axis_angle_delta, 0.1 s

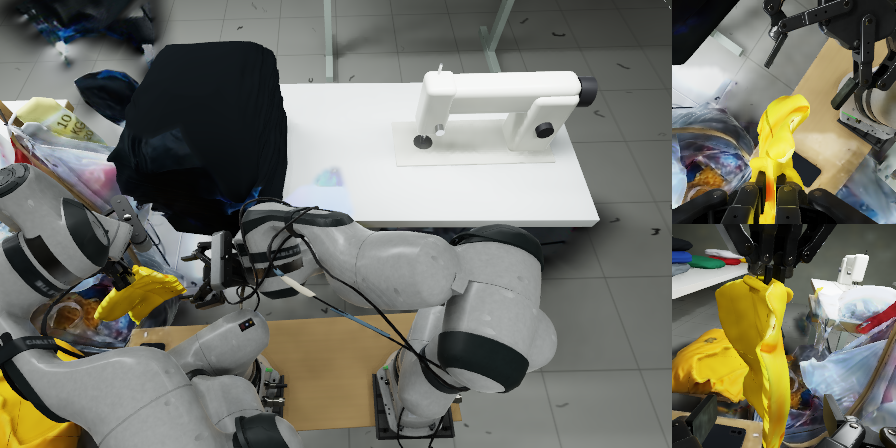R 174 325 861, -4 96 -27, 99 8 13, 89. L 154 402 937, 1 0 -100, -81 -58 0, 12. Camera -149 -38 1696, 48 1 -88, -2 -100 -2

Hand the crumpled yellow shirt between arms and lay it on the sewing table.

right position: -0.5 1.8 -0.4; rotation: -0.19 -0.55 -0.81 0.3; gripper: 8.9
left position: 0.0 0.0 0.0; gripper: 0.0
